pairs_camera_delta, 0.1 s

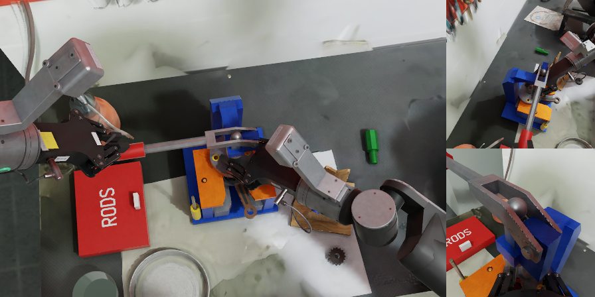R 19 5 844, -76 -36 54, 57 -77 30, 31. L -145 -8 685, 56 -2 83, 49 82 -32, 12. Camera 918, 0 -36 -93

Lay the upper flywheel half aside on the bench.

R: position x=-2 y=-3 z=+2 rotation rx=+0.0 ry=+0.2 rz=+0.4 grip=-28 | L: position x=+0 y=+0 z=+0 grip=+1
